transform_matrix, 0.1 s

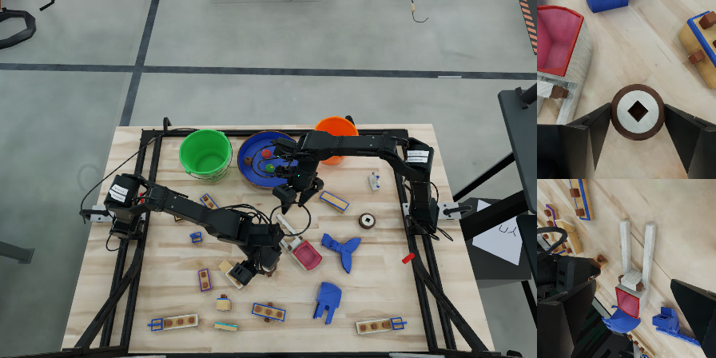R 40 -56 104, -56 27 -78, 49 -66 -58, 77. L -120 25 48, -31 -39 -87, -78 63 0, 51. Camera -297 9 1021, 43 1 -90, -1 -100 -2
right matrix: 0.668 0.489 -0.561 0.040 0.706 -0.655 0.270 -0.056 -0.236 -0.576 -0.783 0.104; gripper: 0.077
left matrix: -0.546 -0.780 -0.305 -0.120 -0.677 0.626 -0.387 0.025 0.493 -0.005 -0.870 0.048; gripper: 0.051

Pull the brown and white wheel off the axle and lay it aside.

right matrix: 0.668 0.490 -0.560 0.040 0.706 -0.656 0.268 -0.057 -0.236 -0.575 -0.784 0.104; gripper: 0.078
left matrix: -0.546 -0.780 -0.307 -0.120 -0.676 0.626 -0.390 0.024 0.496 -0.005 -0.868 0.048; gripper: 0.036
